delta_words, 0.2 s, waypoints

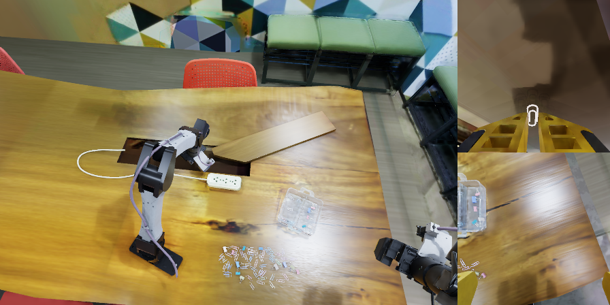R 446 657 86, 20 89 41, 89 1 -45, 94. L -170 963 556, -19 96 18, -65 1 -76, 6. Camera 968, 0 86 52, 100 0 0

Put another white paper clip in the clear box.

R right 0 tipaway 0 open 1 L right 12 up 79 away 6 tipaway 10 ccw 1 tipright 4 close 6
